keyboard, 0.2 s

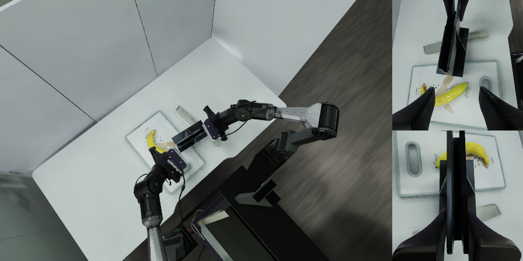R 39 908 280, -59 81 -8, -52 -30 80, 19. L -80 853 149, 23 78 58, 64 34 -70, 55. Camera 1095, 0 96 29, 100 0 0

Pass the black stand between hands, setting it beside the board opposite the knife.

R> a4 r1 s6 i1 q3 j1 x14 L> d6 f16 w13
